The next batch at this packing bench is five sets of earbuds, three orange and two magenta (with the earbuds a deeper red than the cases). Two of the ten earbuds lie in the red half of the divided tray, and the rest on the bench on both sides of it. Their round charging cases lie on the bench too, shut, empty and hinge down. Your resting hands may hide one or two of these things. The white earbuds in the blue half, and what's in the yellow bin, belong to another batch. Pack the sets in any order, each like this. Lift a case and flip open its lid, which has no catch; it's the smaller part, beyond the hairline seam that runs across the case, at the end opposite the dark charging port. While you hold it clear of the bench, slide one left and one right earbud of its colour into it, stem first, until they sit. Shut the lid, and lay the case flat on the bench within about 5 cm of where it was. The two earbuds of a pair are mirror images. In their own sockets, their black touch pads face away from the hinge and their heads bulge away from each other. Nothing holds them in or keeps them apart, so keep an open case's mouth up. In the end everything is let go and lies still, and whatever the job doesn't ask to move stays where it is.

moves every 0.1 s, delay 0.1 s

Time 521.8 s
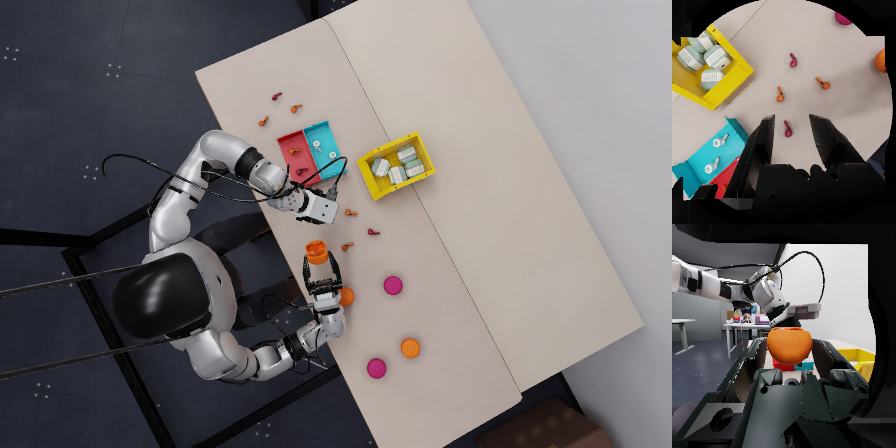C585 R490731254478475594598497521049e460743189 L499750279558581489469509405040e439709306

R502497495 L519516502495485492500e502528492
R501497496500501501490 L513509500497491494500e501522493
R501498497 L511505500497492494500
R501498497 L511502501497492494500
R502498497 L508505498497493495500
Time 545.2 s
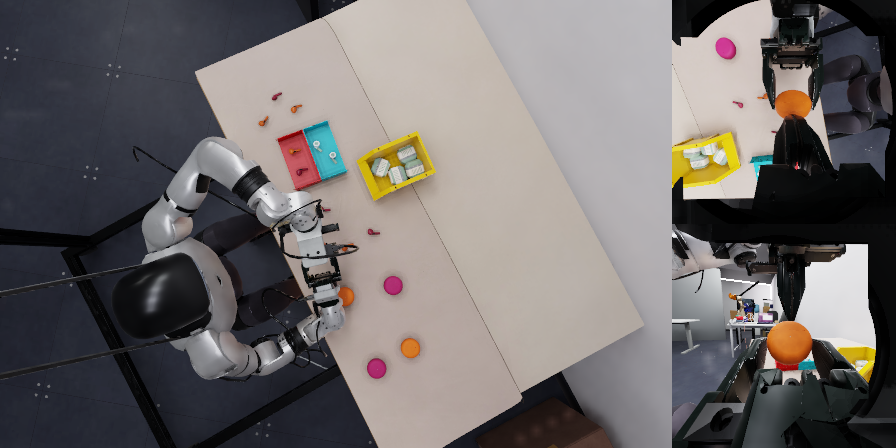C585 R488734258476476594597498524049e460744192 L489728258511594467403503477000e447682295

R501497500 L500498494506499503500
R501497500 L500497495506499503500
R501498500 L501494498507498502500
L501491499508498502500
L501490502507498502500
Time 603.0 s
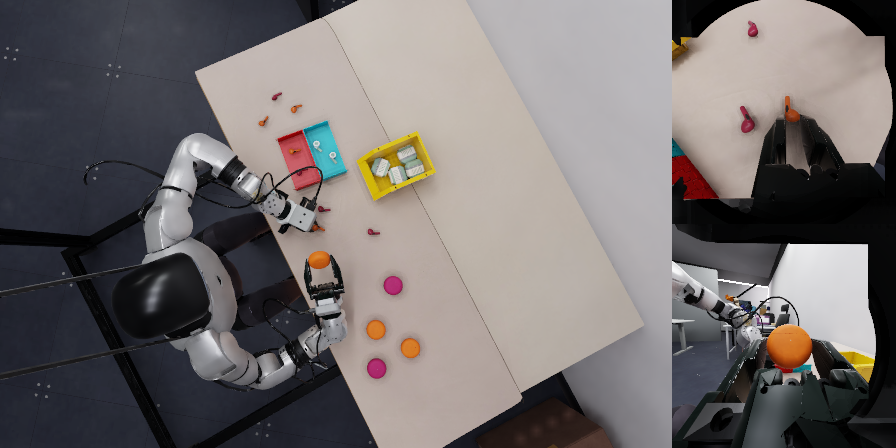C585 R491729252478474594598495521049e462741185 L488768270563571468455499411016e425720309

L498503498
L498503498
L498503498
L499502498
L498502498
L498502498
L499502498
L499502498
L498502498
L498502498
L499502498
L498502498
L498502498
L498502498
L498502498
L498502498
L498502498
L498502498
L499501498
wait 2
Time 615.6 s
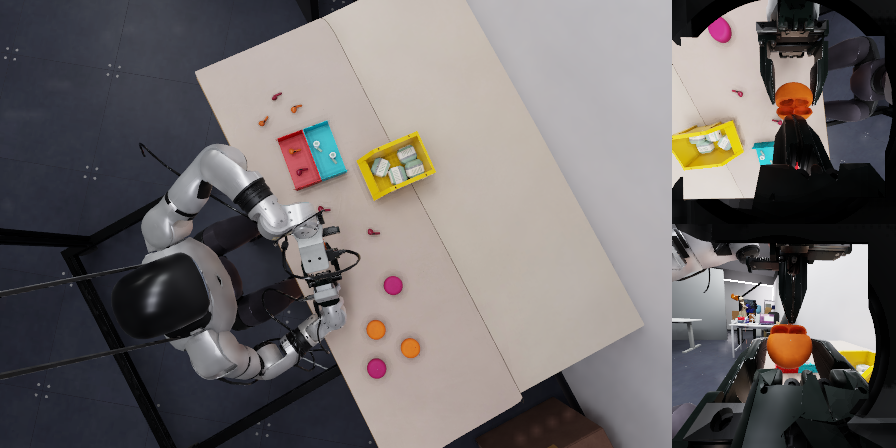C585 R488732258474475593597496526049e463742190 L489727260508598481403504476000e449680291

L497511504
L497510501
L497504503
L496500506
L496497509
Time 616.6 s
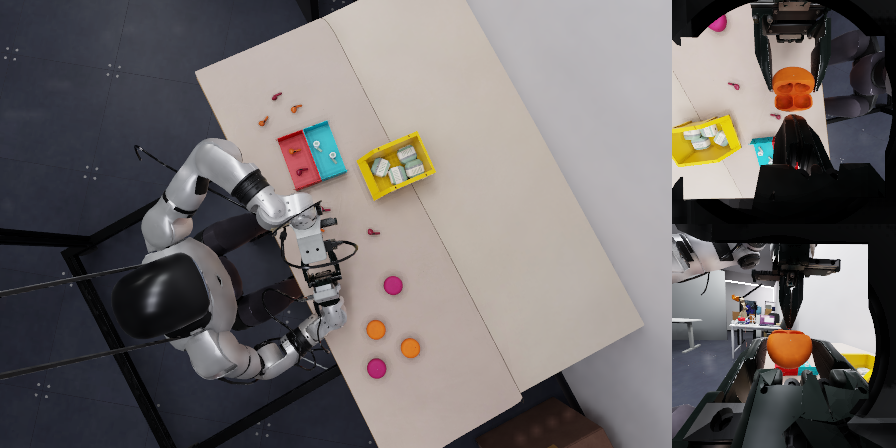C585 R488731258473474593596495526049e463742190 L487728264507598481403502476000e447680294

R501502500
R501502500
R501502500
R500502500
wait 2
L500499502498498499500
L500497504497496498500
L497502512494490496500
L493508518491486495500
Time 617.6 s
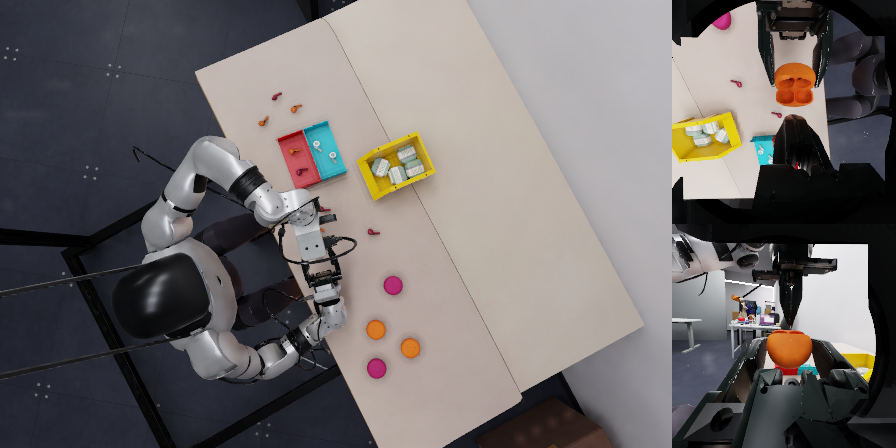C585 R488731258474474593596495526049e463742190 L487727266510597480404504473000e445681296

R500501499 L491514522489484494540
L491517520489485493540
R501499498 L493521513489484493528
R501498496 L495524505489484493509
R502497494 L497527495488485492500
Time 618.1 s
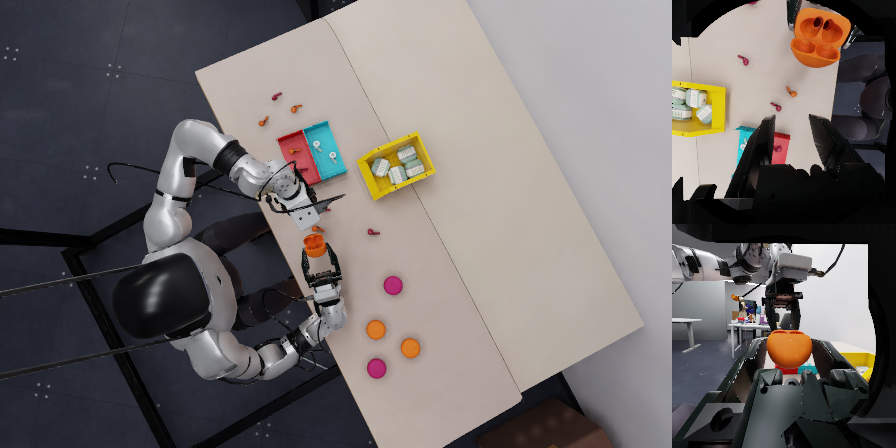C585 R488732258474475593596495526049e463742190 L484736277526592471416507447039e434689307

R502495493501501500490 L498528490488484491500
R503495492501502500490 L499527486488485491500
R503494492501503500490 L500525485489484492500
R503494492 L502523487489485492500e491527504
R503494493 L502521487490487493500e492527503
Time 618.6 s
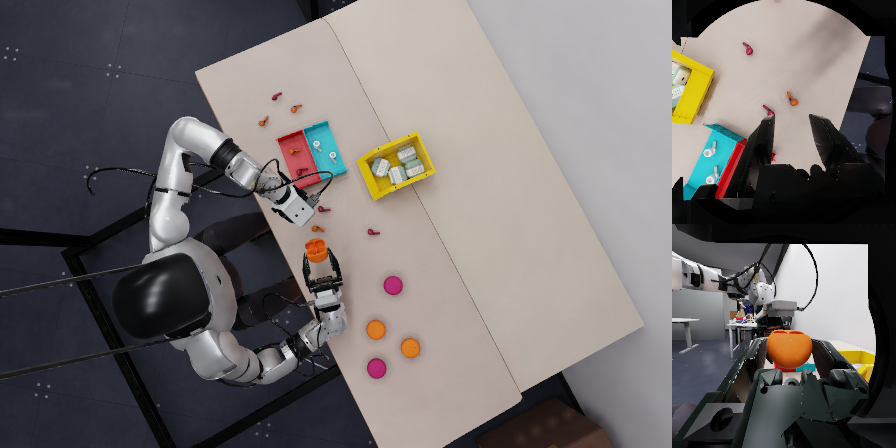C585 R489731255476475594597496524049e462741188 L483750275544583467433506426040e428700311

R502495495501501500490 L503510490493492494500
R501496495 L504506492495494495500
R501496495501502500490 L503509493495494496500
R502496496 L501511493495494497500
R502496497 L501509494495495497500
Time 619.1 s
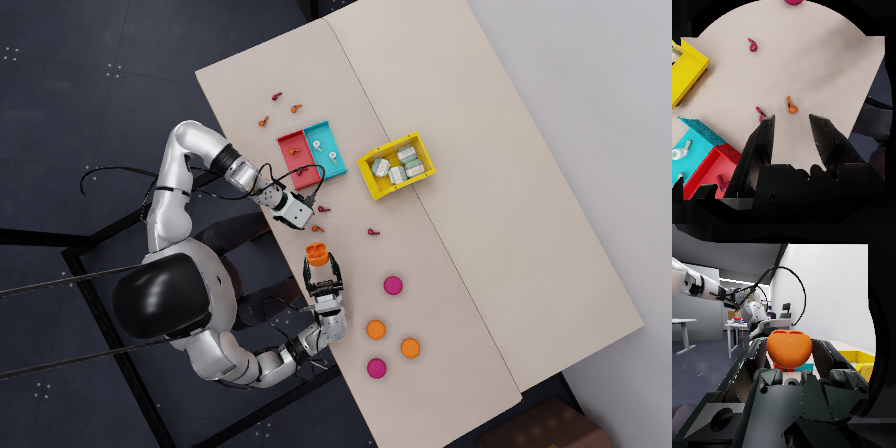C585 R490730253478475594597496522049e462741186 L485756273555576467445503417040e425708311

R502497497 L500509495496496498500
R501497497 L500509495496496498500
R501497498 L499507495497498499500
R501498498 L499507497497497499500
R501498498 L499508497497497499500
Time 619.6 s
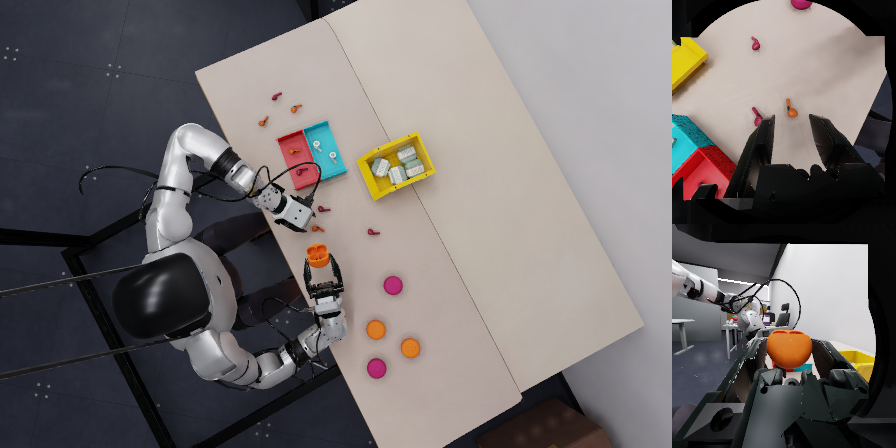C585 R490729252478475594598496521049e462741185 L485759272560573467451501413040e424711311

R501498498 L499507497497498500500
R501498498 L499505497498499500500
R501498499 L498505497
R500498499 L497504496
L498503497
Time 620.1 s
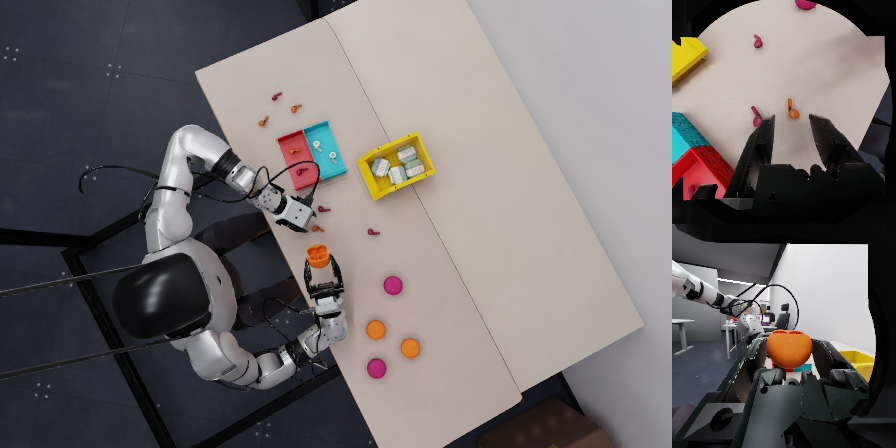C585 R490729252478475594598496521049e462741185 L486761272562571467453500412040e424713311

R500498499 L497502497
L497502497
L497502496
L497502496
L497502496
L497502496
L497502496
L497502497
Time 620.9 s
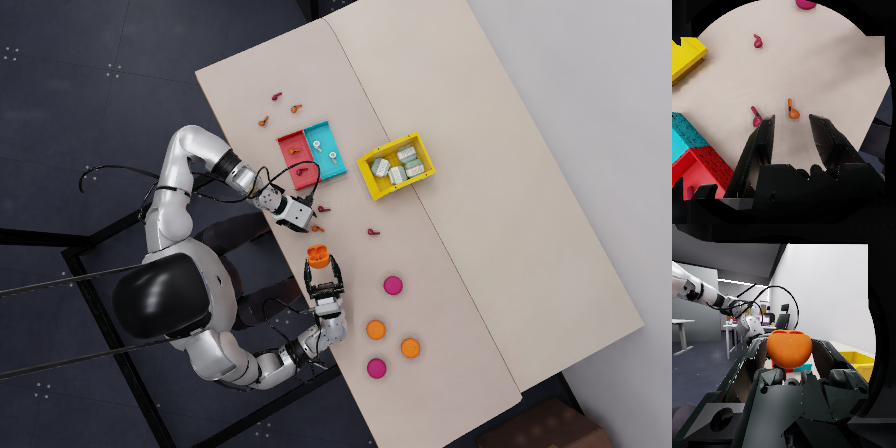C585 R490729252478474594598496521049e462741185 L486761272562571468453500411040e424713311

L497501497
L498500498
L499500499
hold
hold
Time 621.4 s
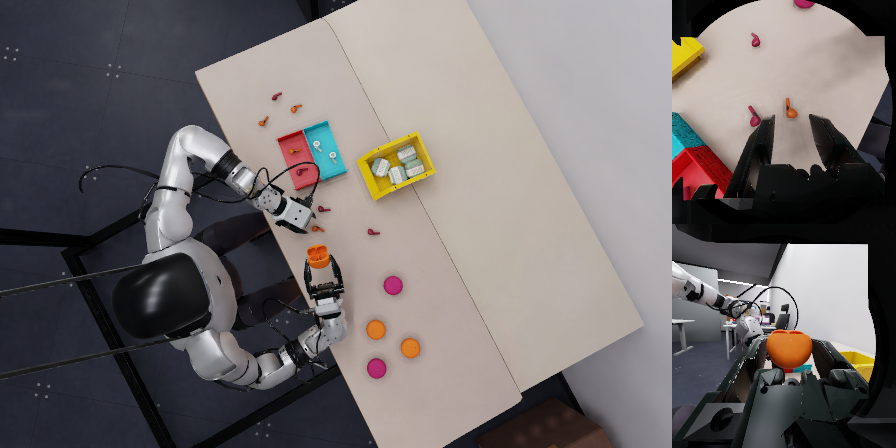C585 R490729252478474594598496521049e462741185 L486762271562571467453500412040e424714311

L500502499499499500495
L501504499499499500495
L502506499500499500492
L504507499501500500495
L503507500
L503508500
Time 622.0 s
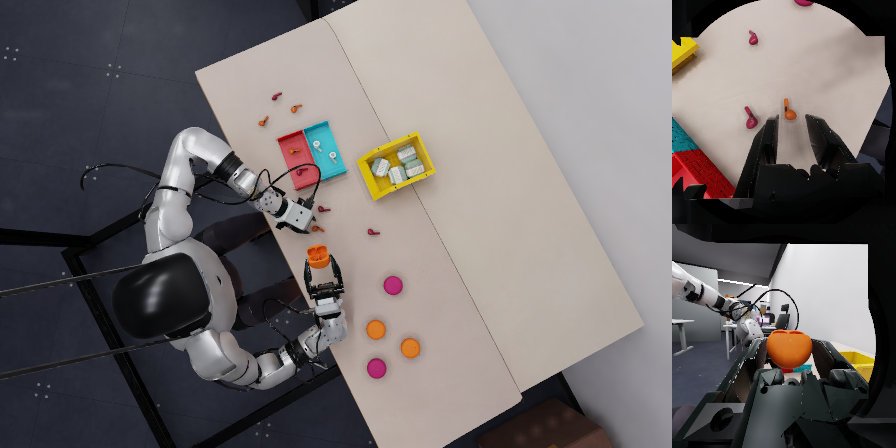C585 R490729252478474594598496521049e462741185 L486764270562571467453499411031e425715310

L502508500
L502507499
L502507499
L502507499
L501507499
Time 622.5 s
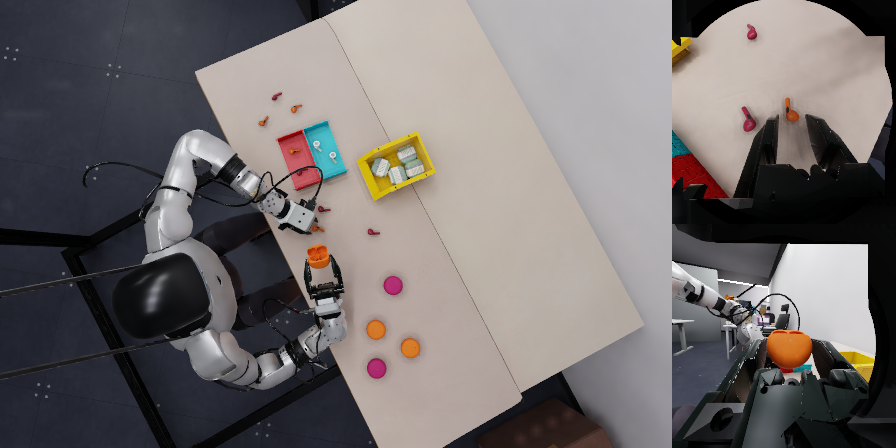C585 R490729252478474594598496521049e462741185 L487767270562571467454499411031e426717309

L501505500
L500503500
L500503500
L500503499
L500503500
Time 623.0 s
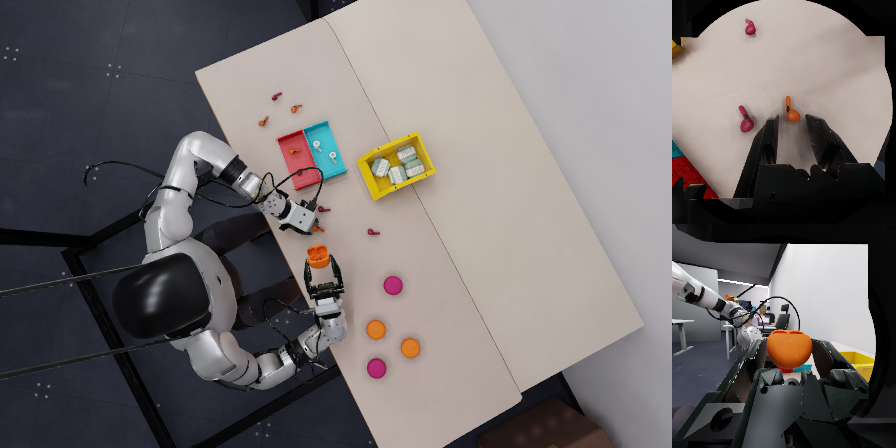C585 R490729252478474594598496521049e462741185 L488768270562571467454500411031e426718309

L500503500
L500503500
L500503499
L499502499
L499503500
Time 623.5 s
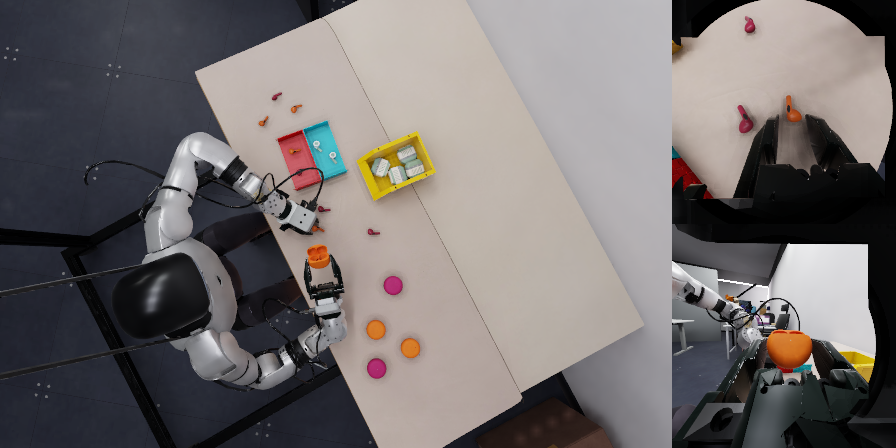C585 R490729252478474594598496521049e462741185 L488769270562571467454500411031e426719309

L499504500
L499504500
L500500500500500500500
L500500500
hold
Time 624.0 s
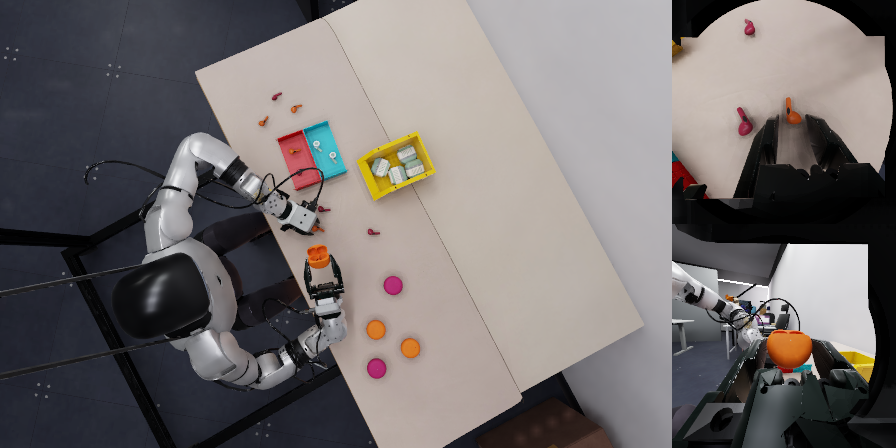C585 R490729252478474594598496521049e462741185 L488769270563570467454500411031e426719309

hold
L500500500500500500495
L500500500500500500495
L500500500500500500490
L500500500500500500490
L500500500500500500490
L500500501500500500491
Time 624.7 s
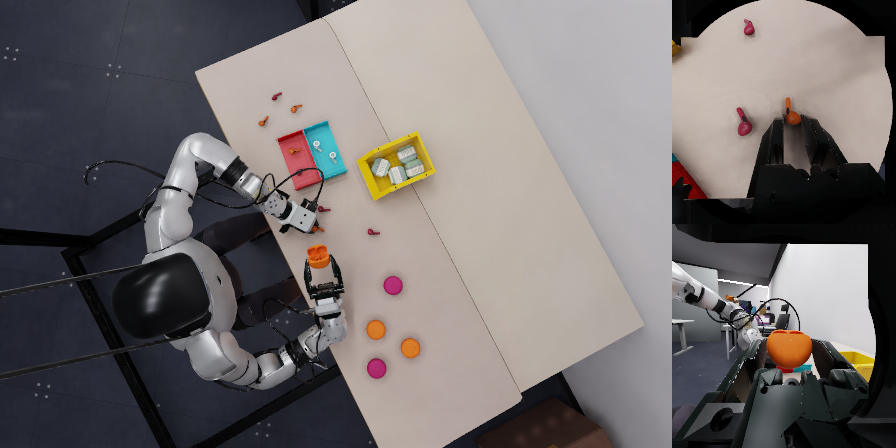C585 R490729252478474594598496521049e462741185 L488769270563570467453499411018e426719309

L500500501500500500492
L500500501500500500493
L500500501500500500495
L500496501501500500505
L500492501
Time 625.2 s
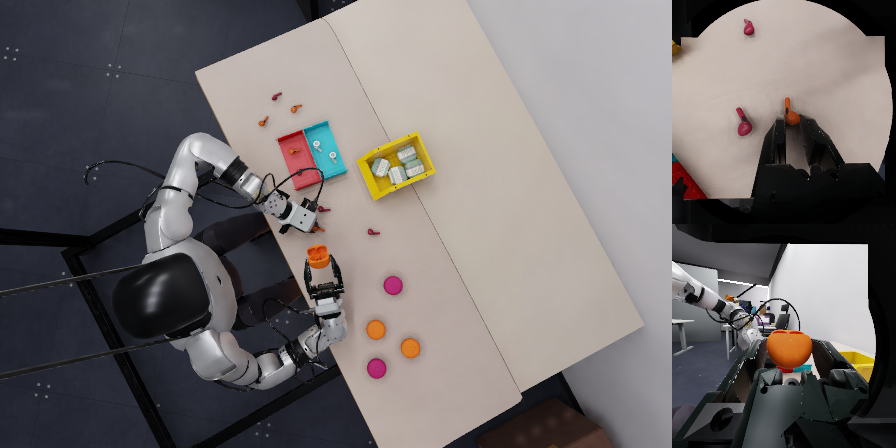C585 R490729252478474594598496521049e462741185 L488769270563570466453499412016e426719309

L496478502504504502500
L493465502505508504500
L492471501504508504500
L491473498505509506500
L492468499507511506500
